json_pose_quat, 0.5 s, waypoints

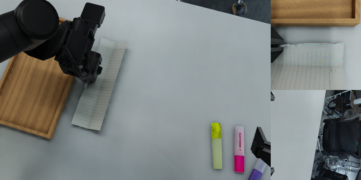R 353 -213 212, 79 16 -59, 19 -98 -2, 107. L 432 229 31, 1 1 -100, -6 -100 -1, 9. Camera 171 44 834, 30 7 -95, 21 -98 0
{"right": {"position": [0.353, -0.213, 0.212], "rotation": [0.049, -0.888, -0.081, -0.449], "gripper": 0.107}, "left": {"position": [0.432, 0.229, 0.031], "rotation": [0.003, -1.000, 0.029, -0.004], "gripper": 0.009}}

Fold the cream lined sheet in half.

{"left": {"position": [0.431, 0.227, 0.025], "rotation": [0.004, -1.000, 0.029, -0.002], "gripper": 0.000}}
